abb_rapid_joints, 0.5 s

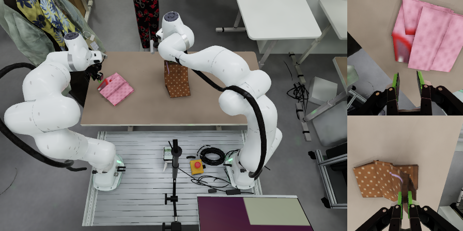R joints 50 24 -12 -82 -1 113 -55, 575 16 183, 14 2 -99, 99 9 14, 12. L joints -9 -12 20 -134 5 124 35, 471 479 119, 1 0 -100, -46 -89 0, 39. Camera -258 16 1129, 43 -1 -90, -1 -100 1
T_ROB_R: MoveAbsJ [49.6,23.9,-11.7,-82.2,-0.6,112.9,-55.1], vmax, fine, tool0;
T_ROB_R: g_MoveTo 11.7;
T_ROB_L: MoveAbsJ [-9.1,-11.6,19.5,-134.3,4.8,123.5,34.5], vmax, fine, tool0;
T_ROB_L: g_MoveTo 39.3;

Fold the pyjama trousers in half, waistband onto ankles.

T_ROB_R: MoveAbsJ [46.3,34.6,-11.2,-74.6,1.2,116.1,-57.5], vmax, fine, tool0;
T_ROB_R: g_MoveTo 0.0;
T_ROB_L: g_MoveTo 39.5;
